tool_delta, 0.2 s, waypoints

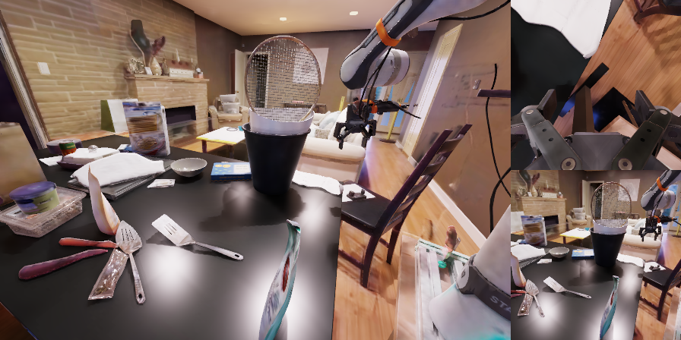R 384 215 724, 9 100 -1, 99 -9 10, 89. Camera 431, 2 41 91, 100 -4 0

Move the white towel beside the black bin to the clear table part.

R515509539503500520500
